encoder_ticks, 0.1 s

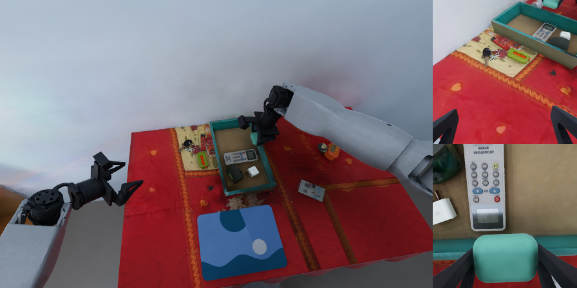R joints -47 -40 63 81 10 -29 72, 614 -158 100, -2 24 -97, 100 4 -1, 56. L joints -19 39 7 -113 17 25 47, 478 278 188, 55 -67 -50, -77 -63 1, 89. Torso joints -249. Base. Head -8 56. Camera 171 53 775, 54 -7 -84, -13 -99 -1
1518,1596,2763,2966,2167,1713,2871,56,1835,2488,2127,766,2244,2333,2586,89,-249,0,0,2048,1955,2685

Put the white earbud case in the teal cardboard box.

1495,1635,2769,2918,2174,1720,2877,42,1835,2488,2127,766,2244,2333,2586,89,-249,0,0,2048,1955,2685
